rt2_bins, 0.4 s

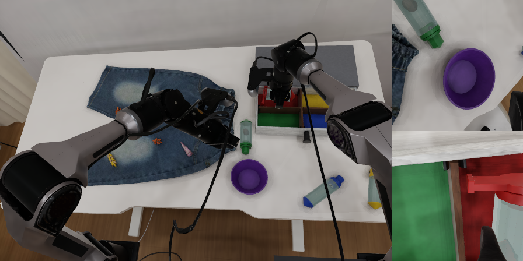R 486 -114 59, 12 -2 -99, 98 -13 12, 35. L 272 25 193, -1 -54 -84, -51 -73 47, 0. Camera 1 1 856, 41 15 -90, 5 -99 -14

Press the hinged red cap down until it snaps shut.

0 128 128 125 128 128 128 255 128 128 128 128 128 128 255
